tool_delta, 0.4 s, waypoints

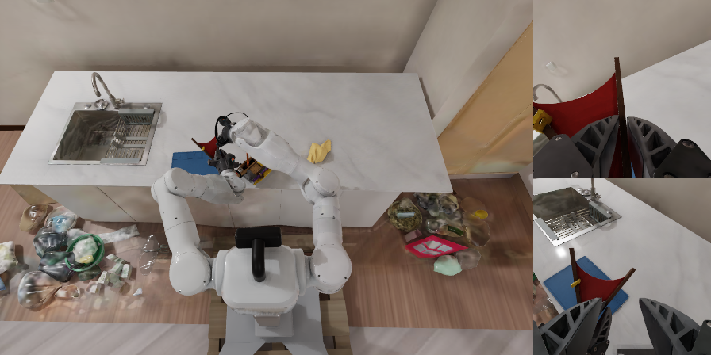R -204 1011 775, -48 68 55, 69 -10 72, 36. L -245 1159 783, -34 17 92, 83 52 21, 7. Camera 1351, -2 88 48, 100 2 0

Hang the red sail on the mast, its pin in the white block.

R500500500500500500499 L539512487488523526493
